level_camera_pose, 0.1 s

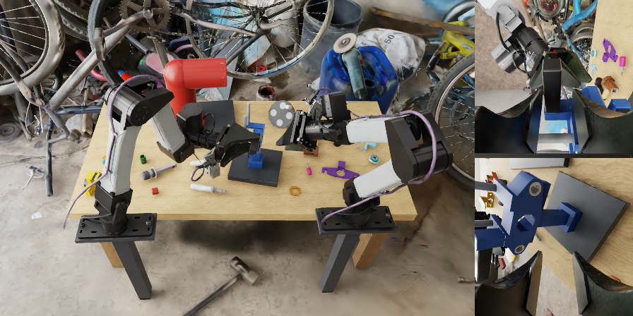R 146 862 813, -70 54 46, 68 70 21, 38. L 49 817 774, 94 1 -35, -2 100 0, 37. Camera 1402, 0 75 66, 100 0 0
R537715453430554546568570521038 L512704443594501465498600500037

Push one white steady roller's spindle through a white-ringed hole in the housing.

L512703443594501465499600500038
